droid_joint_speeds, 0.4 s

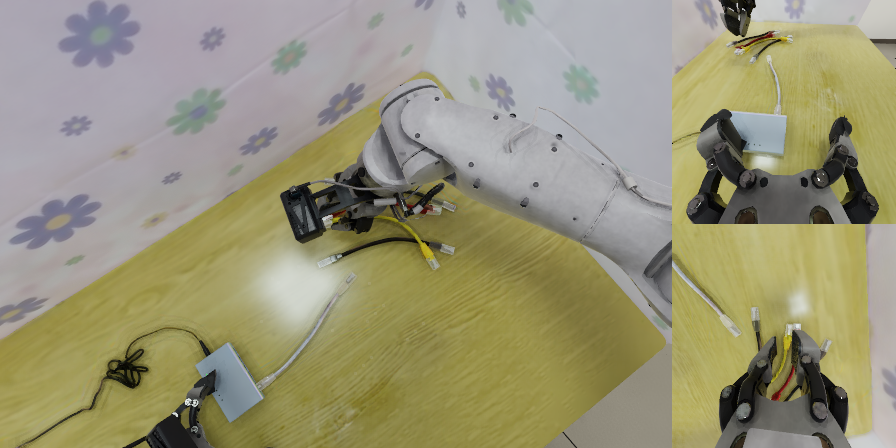R joints -28 -54 28 -60 -41 -50 48, 525 -196 55, 14 44 -89, 95 -30 0, 20. L joints 38 -56 -2 -55 70 -40 48, 386 72 50, 4 -97 -23, -100 -4 2, 120. Camera 364 -76 758, 21 -16 -96, -63 -78 -1

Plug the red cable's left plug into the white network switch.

[0.10, -0.02, -0.14, 0.20, -0.05, -0.08, -0.21, 0.84, 0.00, 0.00, 0.00, 0.01, 0.00, 0.00, 0.01, 0.00]
